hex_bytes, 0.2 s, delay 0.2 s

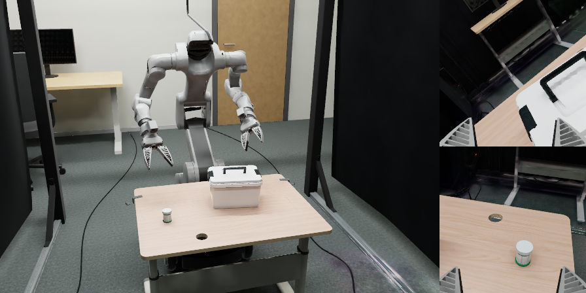R -274 713 1702, 36 54 -76, -89 -4 -45, 99. L 166 664 1847, 8 36 -93, -84 53 14, 81. Camera 904, 0 34 94, 100 0 0

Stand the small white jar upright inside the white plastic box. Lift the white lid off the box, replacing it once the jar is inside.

7DD8C7A4490A70F7615558DD8BD95476084DAE596A
